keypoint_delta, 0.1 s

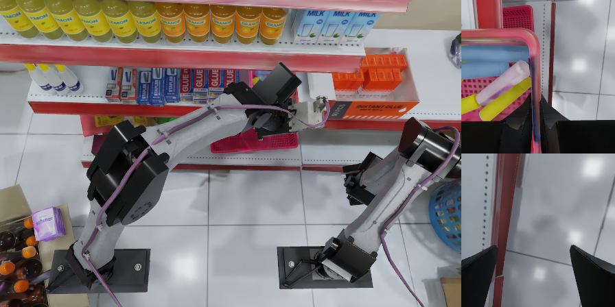R 470 962 254, 54 80 26, 15 21 -96, 80. L 144 683 325, 56 81 17, 2 19 -98, 5. Camera 1184, 4 94 35, 100 -4 0

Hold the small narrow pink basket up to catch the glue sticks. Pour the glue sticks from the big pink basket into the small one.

R500500500499499504501501496 L500498499499505481499498518
